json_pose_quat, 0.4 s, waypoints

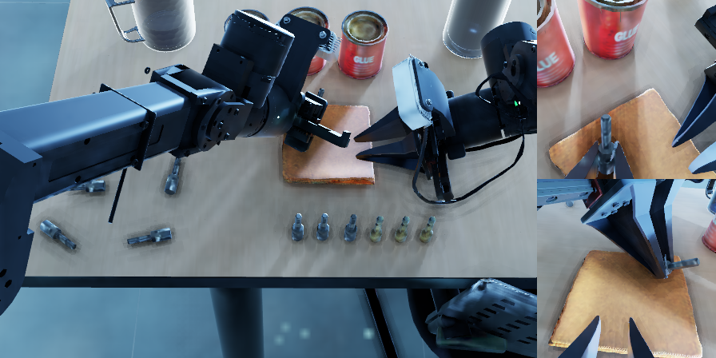R 457 -106 14, -5 92 -39, 100 6 1, 20. L 490 -39 24, 51 -47 -72, -56 -82 14, 12. Camera -6 -11 698, 52 2 -86, 3 -100 0
{"right": {"position": [0.457, -0.106, 0.014], "rotation": [0.400, -0.568, -0.609, -0.383], "gripper": 0.020}, "left": {"position": [0.490, -0.039, 0.024], "rotation": [0.171, 0.893, -0.250, 0.334], "gripper": 0.012}}

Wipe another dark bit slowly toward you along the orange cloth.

{"right": {"position": [0.457, -0.108, 0.007], "rotation": [0.392, -0.579, -0.611, -0.370]}, "left": {"position": [0.452, -0.036, 0.018], "rotation": [0.158, 0.907, -0.250, 0.300], "gripper": 0.000}}
